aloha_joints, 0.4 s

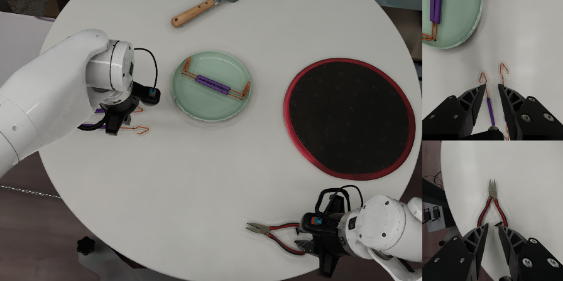R joints -106 -22 75 -120 4 38 51, 269 -218 30, 10 33 -94, 96 -28 1, 24. L joints 21 -65 -2 -60 3 26 -64, 535 133 45, 13 -4 -99, -98 16 -14, 25. Camera 148 0 865, 36 -5 -93, -2 -100 5
[0.362, -1.134, -0.037, -1.053, 0.058, 0.452, -1.112, 0.23, -1.844, -0.380, 1.303, -2.094, 0.073, 0.663, 0.894, 0.22]

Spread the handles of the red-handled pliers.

[0.350, -1.097, -0.031, -1.014, 0.040, 0.437, -1.181, 0.24, -1.842, -0.386, 1.293, -2.078, 0.064, 0.649, 0.893, 0.21]
